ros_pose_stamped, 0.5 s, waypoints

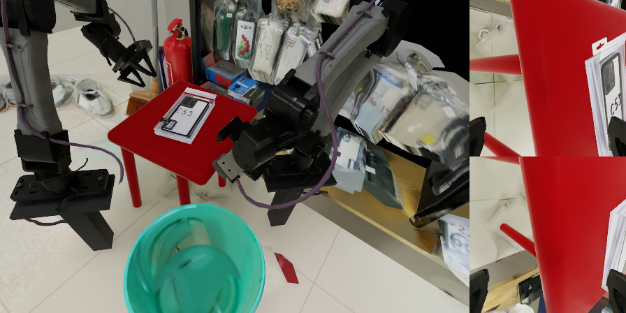R -5 -103 410, 49 41 -77, 52 57 64, 90. L 325 117 427, -25 -69 -68, -51 -50 70, 88. Camera -401 2 859, 64 -19 -75, -18 -98 9
right_pose: {position: {x: -0.0046, y: -0.1028, z: 0.4101}, orientation: {x: 0.354, y: 0.872, z: 0.301, w: 0.158}}
right_gripper: {position: 0.0896}
left_pose: {position: {x: 0.3246, y: 0.1174, z: 0.4266}, orientation: {x: 0.866, y: -0.300, z: -0.007, w: 0.400}}
left_gripper: {position: 0.0882}

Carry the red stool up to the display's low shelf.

right_pose: {position: {x: -0.0096, y: -0.0867, z: 0.4238}, orientation: {x: 0.358, y: 0.860, z: 0.336, w: 0.136}}
left_pose: {position: {x: 0.3246, y: 0.1173, z: 0.4266}, orientation: {x: 0.866, y: -0.299, z: -0.007, w: 0.400}}
left_gripper: {position: 0.0896}
